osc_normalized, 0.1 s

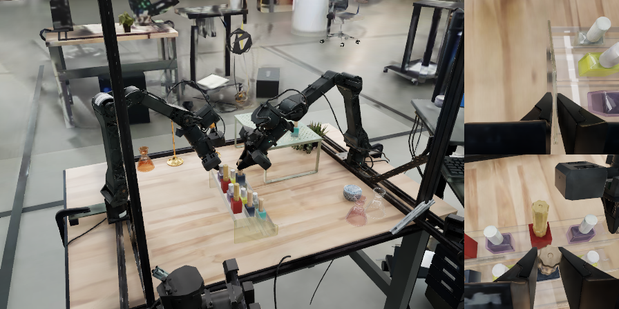R -54 58 153, 15 69 -71, 98 -22 0, 17. L 69 98 84, -5 -49 -87, -100 8 1, 4. Camera -1062 483 789, 82 -32 -48, -37 -93 0

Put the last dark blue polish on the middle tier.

[0.001, 0.010, -0.021, 0.000, 0.000, 0.000, 1.00, 0.000, 0.000, 0.000, 0.000, 0.000, 0.000, 1.00]
